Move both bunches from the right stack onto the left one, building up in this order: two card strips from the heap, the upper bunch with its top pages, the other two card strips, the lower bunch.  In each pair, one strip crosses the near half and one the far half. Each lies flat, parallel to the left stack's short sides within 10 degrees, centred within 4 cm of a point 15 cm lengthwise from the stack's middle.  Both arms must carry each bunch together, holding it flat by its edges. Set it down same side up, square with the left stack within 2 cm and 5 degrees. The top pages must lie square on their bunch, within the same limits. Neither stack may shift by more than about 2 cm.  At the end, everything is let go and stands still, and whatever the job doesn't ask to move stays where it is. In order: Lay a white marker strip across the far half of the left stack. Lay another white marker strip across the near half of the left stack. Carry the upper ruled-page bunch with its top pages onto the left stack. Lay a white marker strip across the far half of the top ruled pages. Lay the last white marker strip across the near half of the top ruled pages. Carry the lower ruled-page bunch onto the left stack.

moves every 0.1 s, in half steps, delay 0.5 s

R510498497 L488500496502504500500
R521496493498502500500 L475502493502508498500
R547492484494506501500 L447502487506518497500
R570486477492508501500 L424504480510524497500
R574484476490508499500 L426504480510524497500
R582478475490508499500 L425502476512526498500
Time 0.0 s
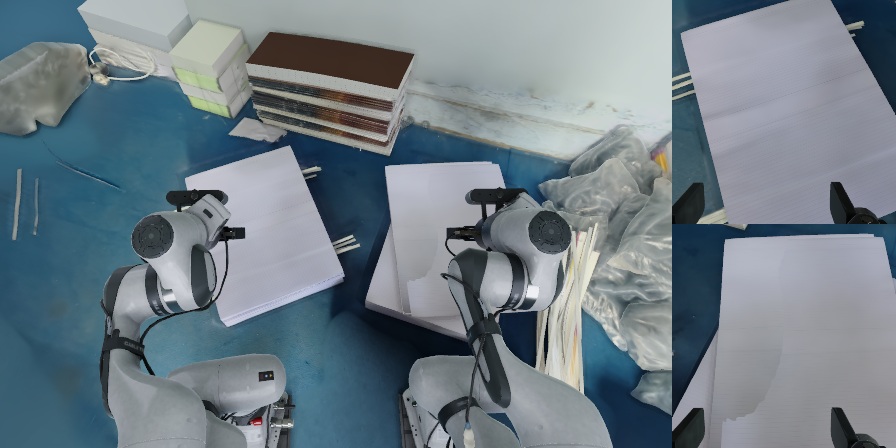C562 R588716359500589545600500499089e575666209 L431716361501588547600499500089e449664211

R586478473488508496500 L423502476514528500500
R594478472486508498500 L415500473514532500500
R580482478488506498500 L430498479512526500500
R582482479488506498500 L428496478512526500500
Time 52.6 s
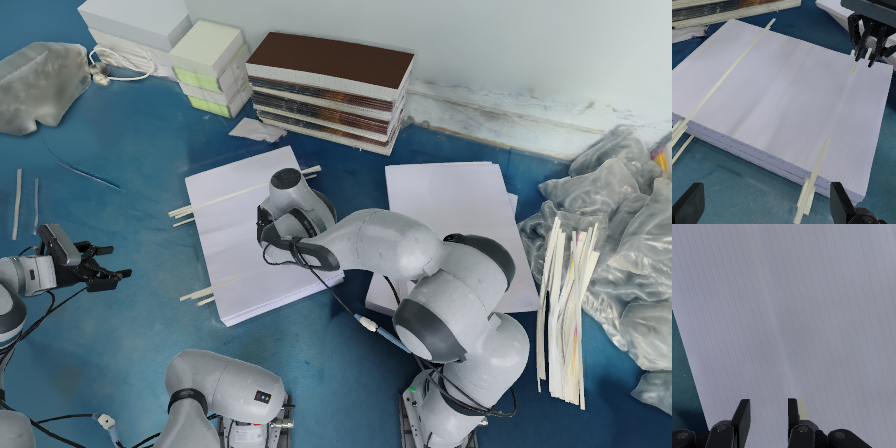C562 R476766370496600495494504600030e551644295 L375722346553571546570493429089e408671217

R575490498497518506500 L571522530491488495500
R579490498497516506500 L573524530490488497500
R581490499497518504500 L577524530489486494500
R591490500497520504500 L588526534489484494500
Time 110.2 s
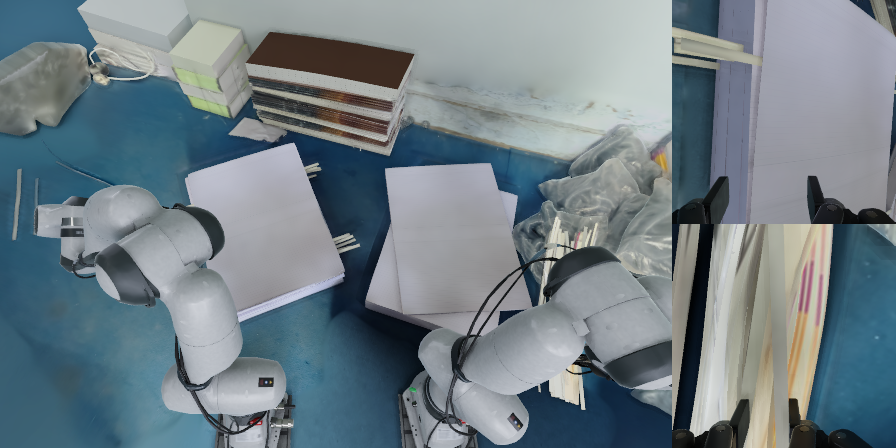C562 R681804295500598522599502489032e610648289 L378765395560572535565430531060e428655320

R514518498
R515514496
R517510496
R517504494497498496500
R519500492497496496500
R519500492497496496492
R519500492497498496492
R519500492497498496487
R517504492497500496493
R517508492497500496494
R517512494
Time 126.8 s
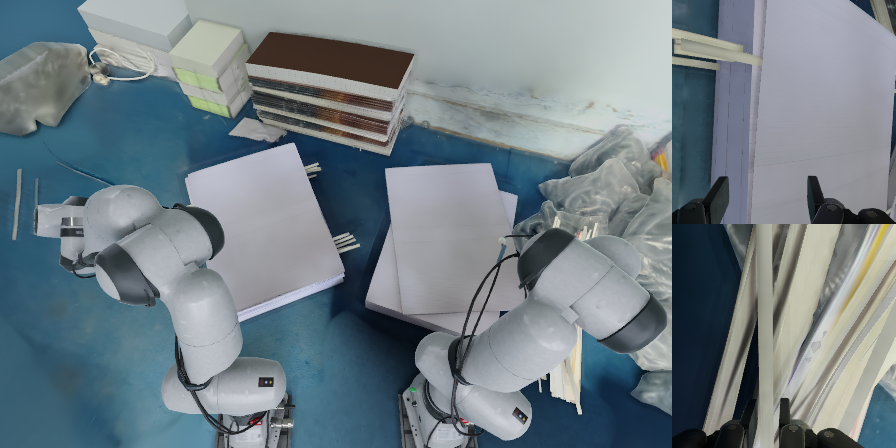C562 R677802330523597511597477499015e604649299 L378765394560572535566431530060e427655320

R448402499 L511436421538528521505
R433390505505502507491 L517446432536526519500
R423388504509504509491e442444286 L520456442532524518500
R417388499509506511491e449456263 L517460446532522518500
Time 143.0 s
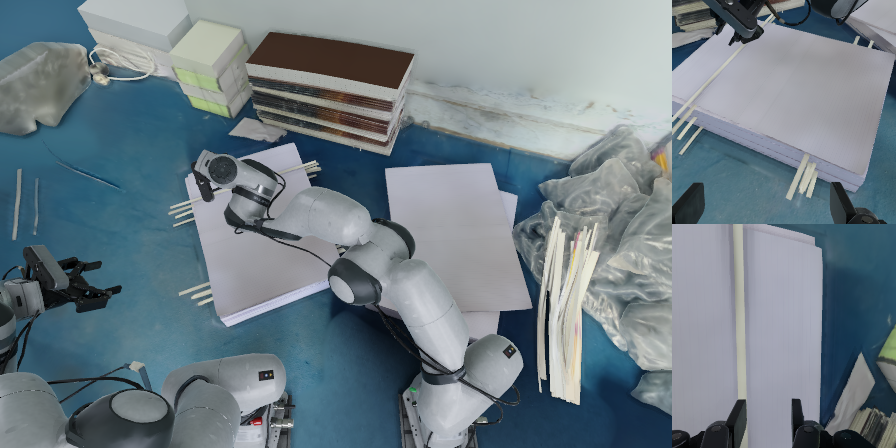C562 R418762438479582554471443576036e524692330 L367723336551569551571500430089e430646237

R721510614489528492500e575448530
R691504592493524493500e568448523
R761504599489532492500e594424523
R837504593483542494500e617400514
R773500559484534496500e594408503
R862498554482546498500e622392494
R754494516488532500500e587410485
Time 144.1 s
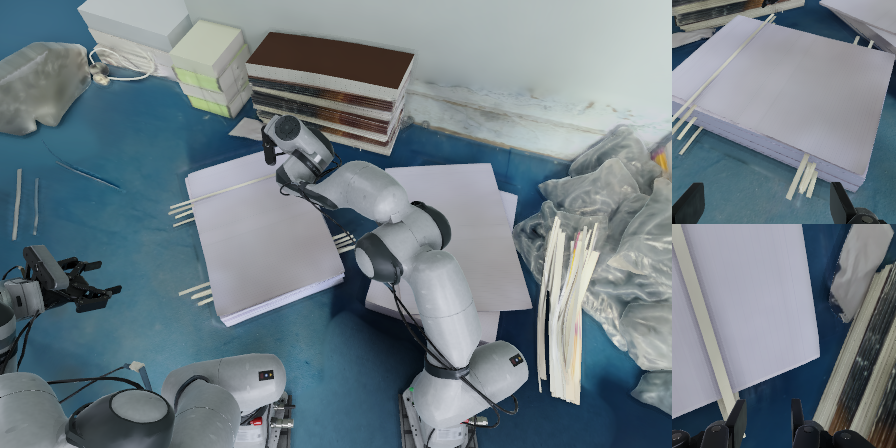C562 R476767468498587548491452587036e542685338 L367723336551569551571500430089e430646237

R890494405487560510500e613398436
R778492410493544509500e583416440
R875492348492564515500e604402415
R762492369496548514500e572420427
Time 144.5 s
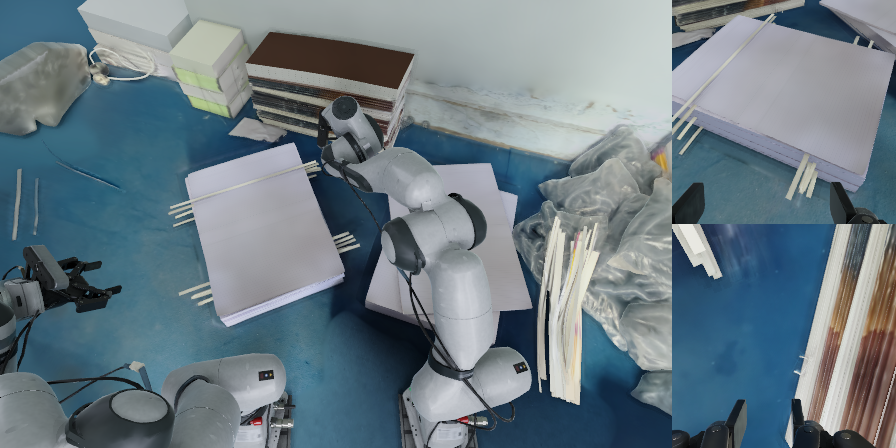C562 R528767474509591540513459590036e558675338 L367723336551569551571500430089e430646237

R844492296495568520500e588408399
R734490333498550516500e560426415
R797492253499570520500e572416386
R697492306502550516500e547434405
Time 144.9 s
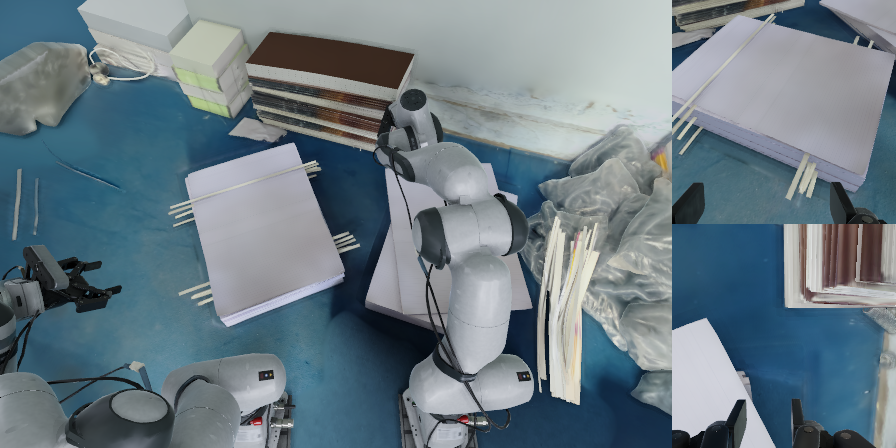C562 R581768466515594531539466586036e572667333 L367723336551569551571500430089e430646237

R742496226505570521500e553426378
R657494291506552517500e531442401
R683500214509570521500e531434375
R611498287508550515500e515448399
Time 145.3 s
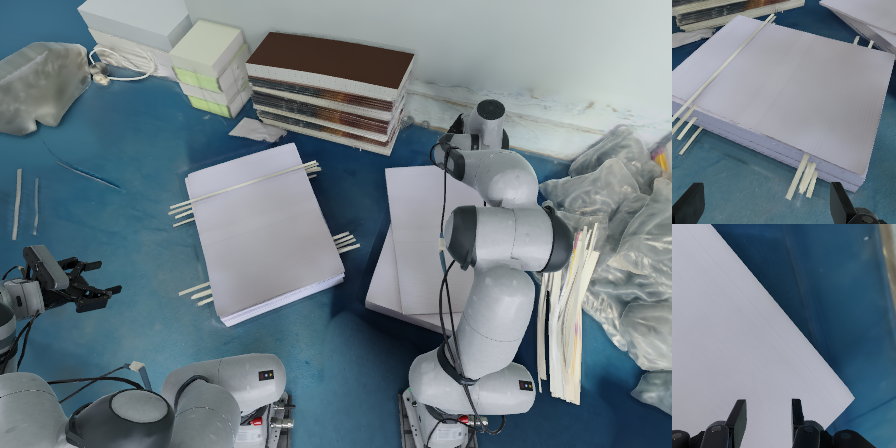C562 R628768444516596522565473571036e584658324 L367723336551569551571500430089e430646237

R624504220513566520500e512444377
R570500295512548514500e501456401
R573506239516562516500e496452382
R557510211518570519500e485454371
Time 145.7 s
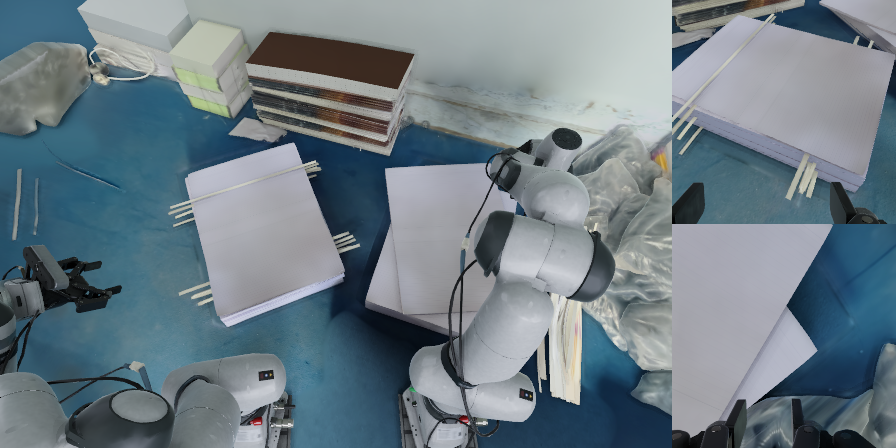C562 R663768411513598517586480547036e593652313 L367723336551569551571500430089e430646237

R531506270515556512500e482462393
R511508267517556512500e472464389
R487506296519554511500e463468396
R473510323517550510500e460472408
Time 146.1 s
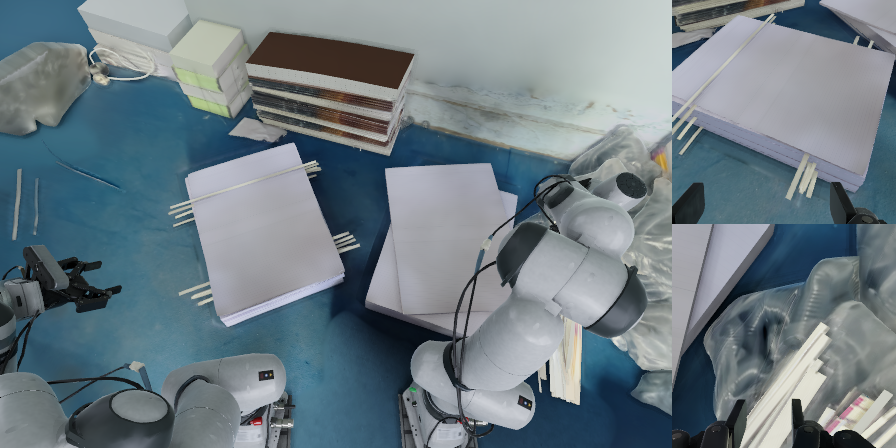C562 R683770377509598518597488519036e597647301 L367723336551569551571500430089e430646237

R470506363513538506500e461478426
R470500419508522501500e465484447
R472496466506512499500
R475494489504506497500
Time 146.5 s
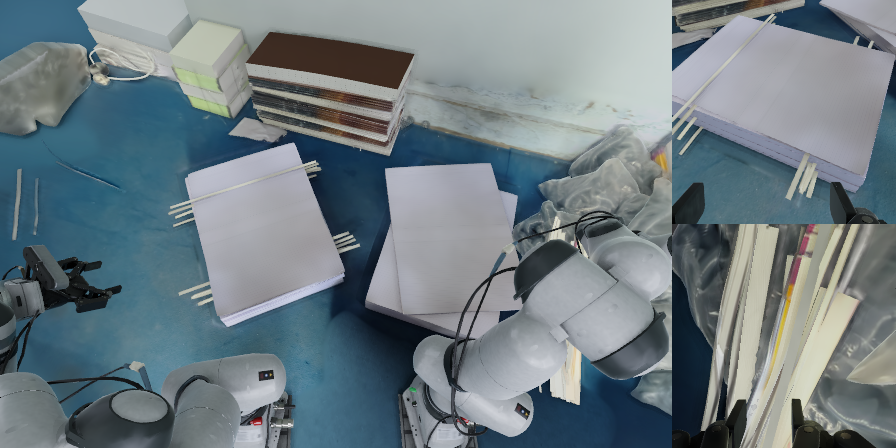C562 R691772342506597522599496488036e597643288 L367723336551569551571500430089e430646237

R479496491503504496500
R481498487503504496500
R484498486501506496500
R484498486
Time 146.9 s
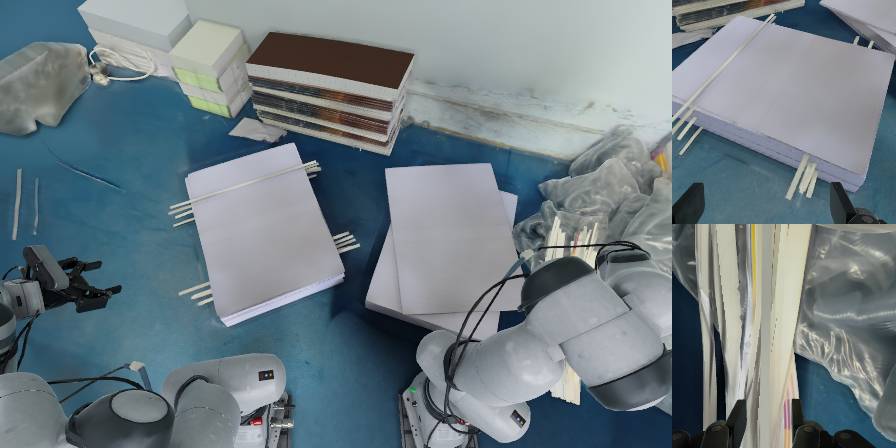C562 R690774326506597525597501475036e595641281 L367723336551569551571500430089e430646237

R487496488
R493496493
R499496496
hold
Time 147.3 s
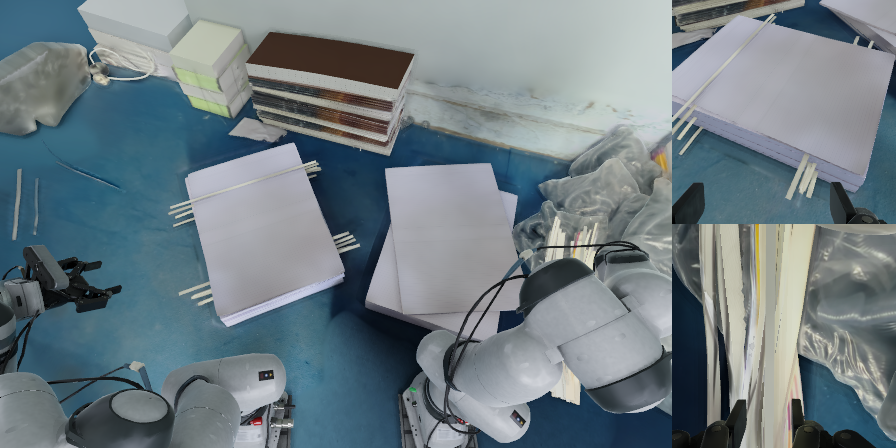C562 R689774326507596526597501474036e594640280 L367723336551569551571500430089e430646237

R504502501
R504504499
R504504499
R504504499
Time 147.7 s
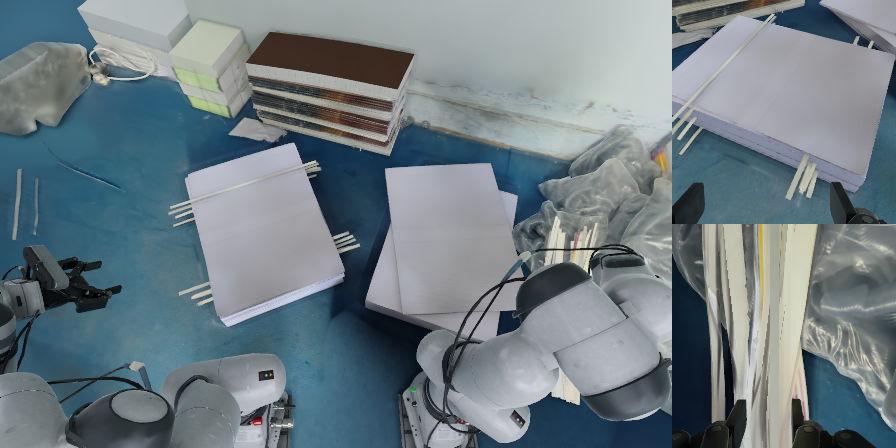C562 R687773325508596527596500472036e592640278 L367723336551569551571500430089e430646237

R504504499
R504504499
R504504501
R504504501
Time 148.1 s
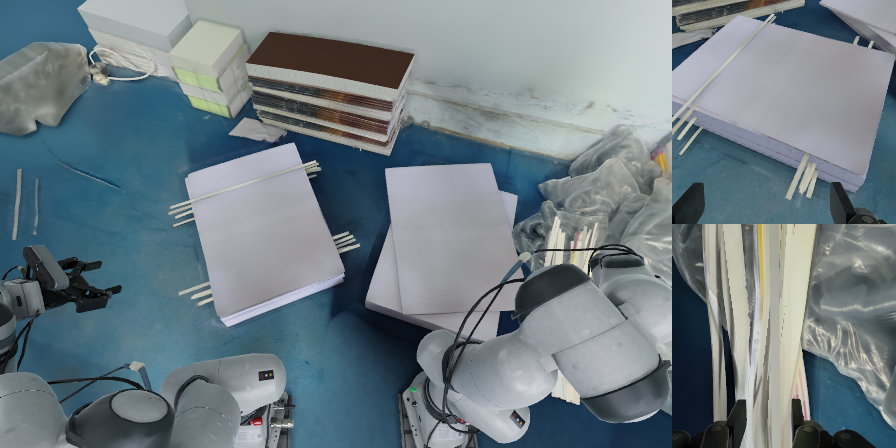C562 R687773325508596527596500472036e592640278 L367723336551569551571500430089e430646237

R504504501
R504504501
R504502501
R504500501
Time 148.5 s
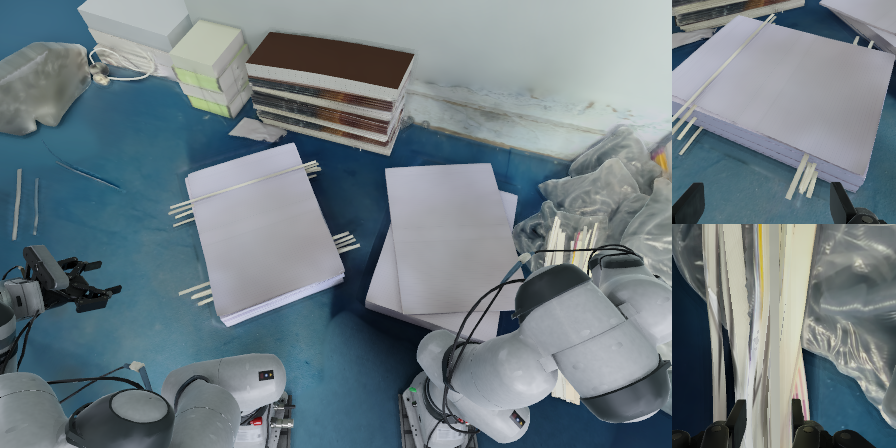C562 R687773325508596526596500472036e592640278 L367723336551569551571500430089e430646237

R504500501
hold
hold
hold
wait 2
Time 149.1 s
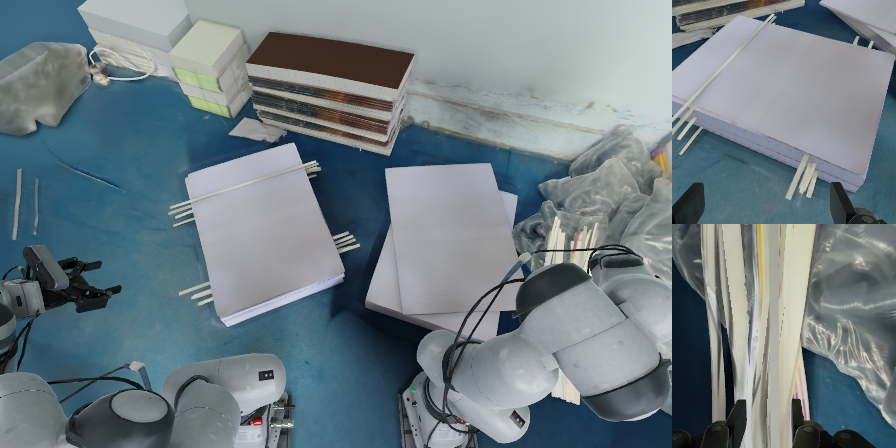C562 R687773325508596526596500472036e592640279 L367723336551569551571500430089e430646237

hold
R502512502
R505524507
R508552515
R511574524
R511570526
R511572526
R511564526
R509554523
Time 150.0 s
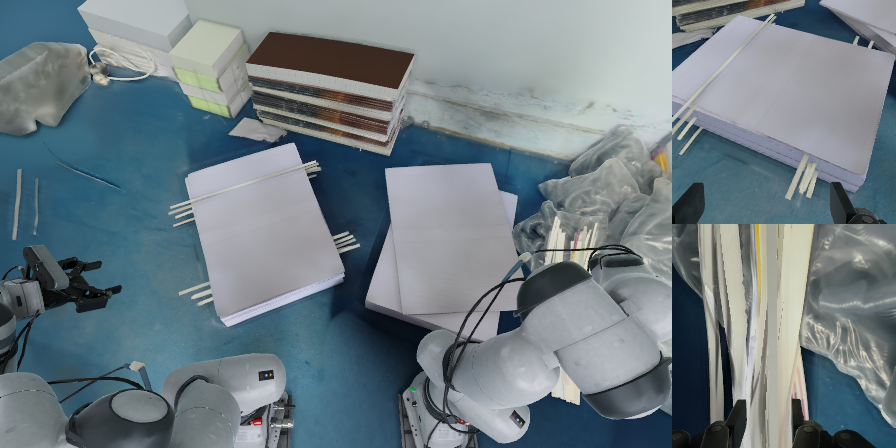C562 R687775325508596526596500471036e594641281 L367723336551569551571500430089e430646237

R509546521
R508538517
R508528515
R506524513
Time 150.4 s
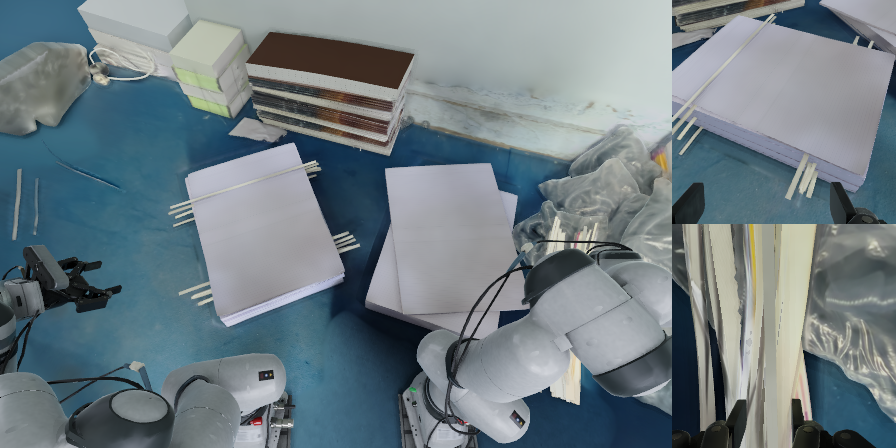C562 R688786327507597525596501471036e600644287 L367723336551569551571500430089e430646237

R507520511
R505518509
R505516509
R505516507
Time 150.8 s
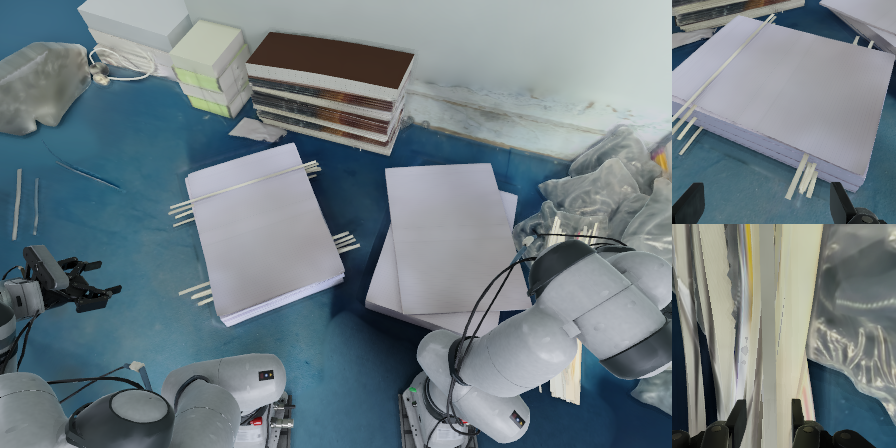C562 R688792330507597525596501471036e605646292 L367723336551569551571500430089e430646237

R505514509
R503510506
R503506506
R503502504
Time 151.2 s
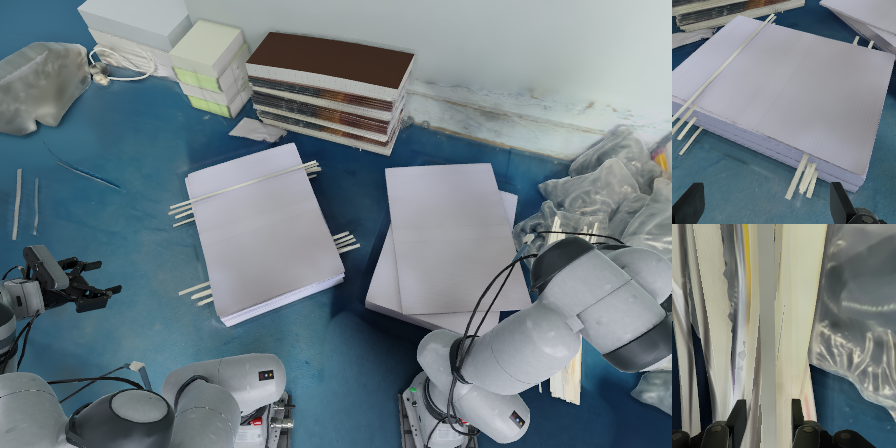C562 R688795331507597525596501471036e607648294 L367723336551569551571500430089e430646237

R503500504
R504498503
hold
hold
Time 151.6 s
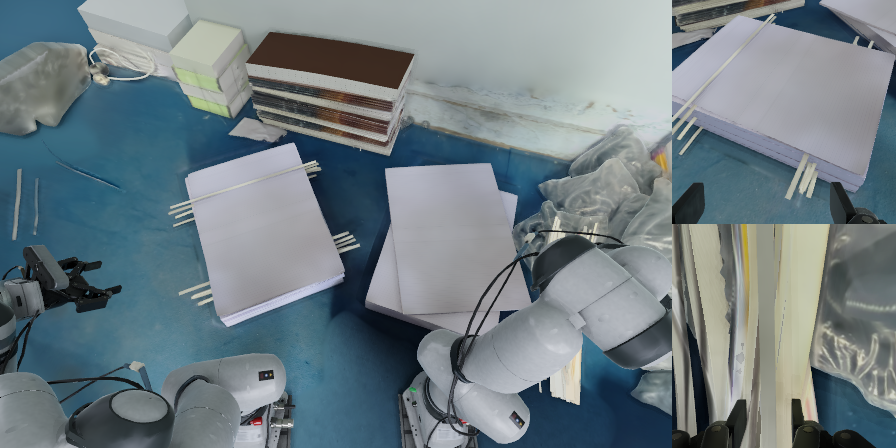C562 R688797331507597525596501471036e608649295 L367723336551569551571500430089e430646237

hold
hold
hold
R500500502498500502464
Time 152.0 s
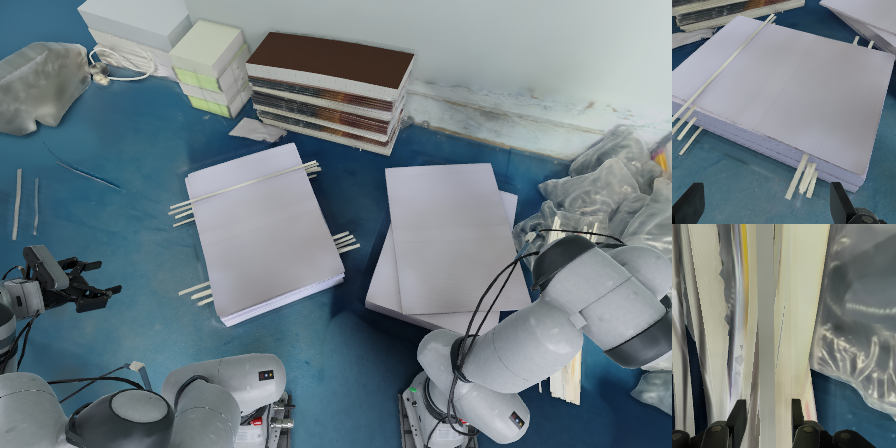C562 R689797331508596526596500472036e608649295 L367723336551569551571500430089e430646237

R501500504498500502464
R500500502498500502468
R498502500498500502478
R492494497498500502489
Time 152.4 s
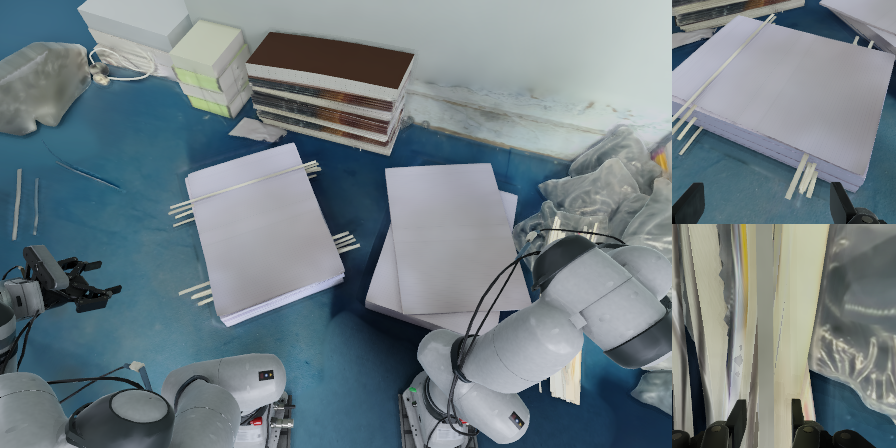C562 R689797331508596526596500472036e608649295 L367723336551569551571500430089e430646237

R488488496498500502491
R479456493498500502491
R469426492498500502491
R455386492
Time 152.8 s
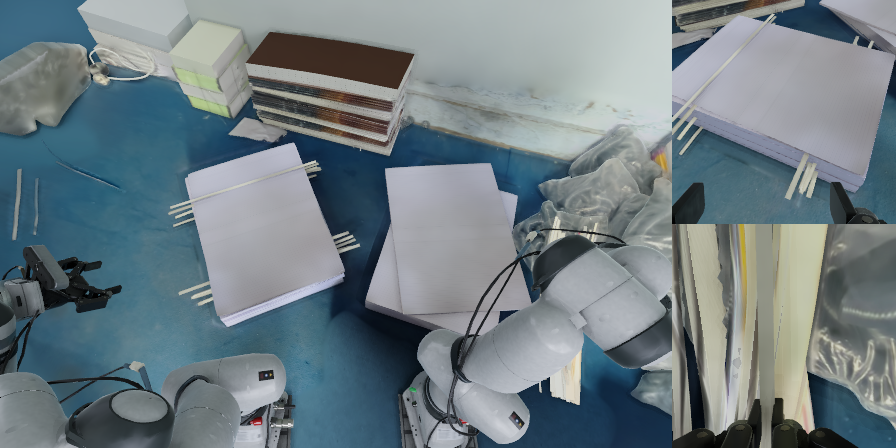C562 R689797332508596526596500472010e608649295 L367723336551569551571500430089e430646237

R438356496
R425344500503502506491
R417342501505502507491
R422372498503502506491
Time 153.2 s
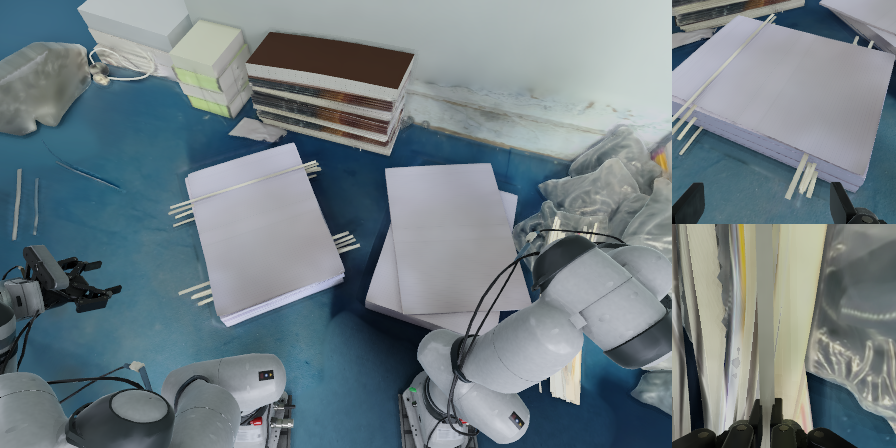C562 R690795331509597525596498473010e606647293 L367723336551569551571500430089e430646237

R430404493503502506491
R443448488501502506491
R453478486499502508491
R464498485497502508491
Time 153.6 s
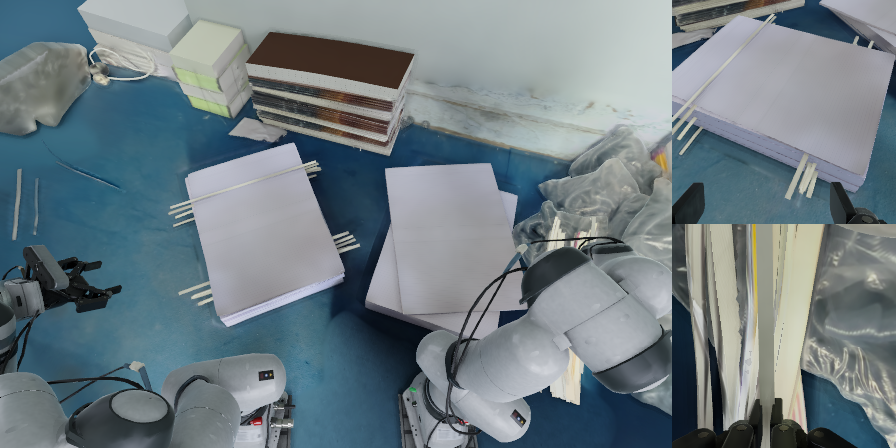C562 R688775333510596524596497473010e595642284 L367723336551569551571500430089e430646237

R470504484495502507491
R472504486495502507491
R474502486495502505491
R477500489
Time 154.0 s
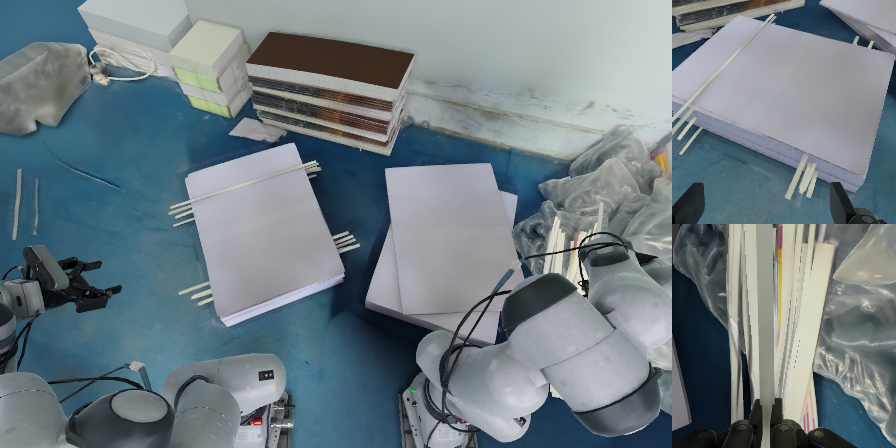C562 R683763334510596527596497473010e586638274 L367723336551569551571500430089e430646237

R483496494
R488494498
R494494501
R500498502
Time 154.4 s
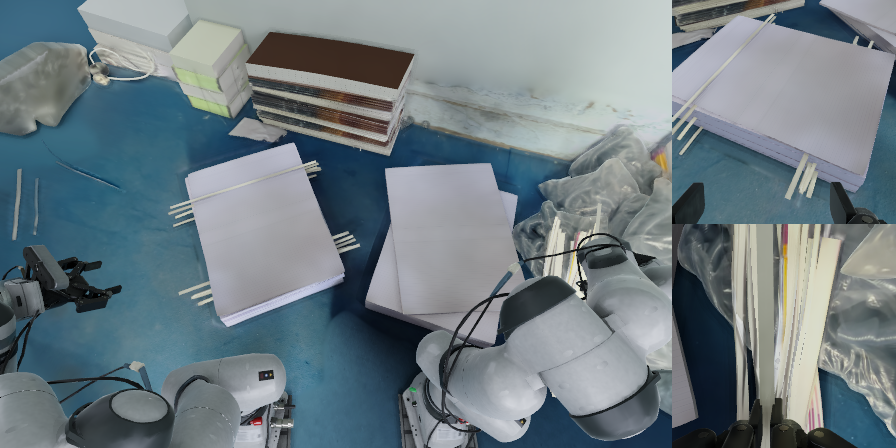C562 R681763333509596526596498473010e585638273 L367723336551569551571500430089e430646237

R502500502
R504502501
R504504501
R504504501
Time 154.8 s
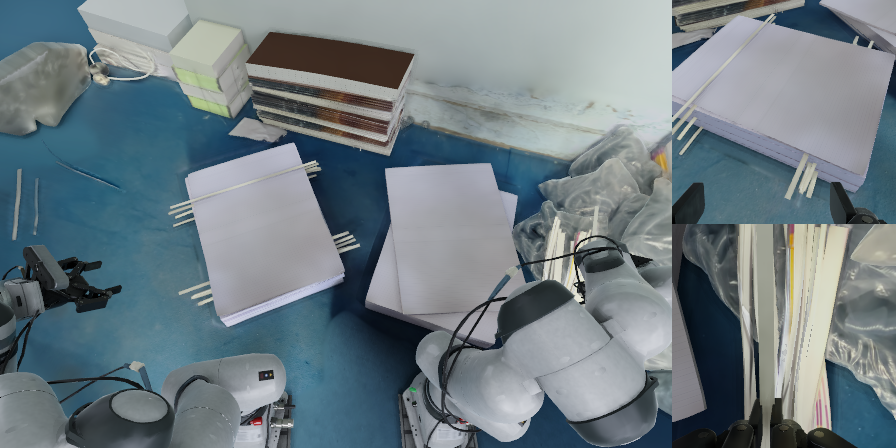C562 R679763331508597525596500472010e583638271 L367723336551569551571500430089e430646237

R504504501
R504504501
R504504501
R504504501
R504504501
R504504501
R504502501
R504500501
R504500503
R506498503
R506498503
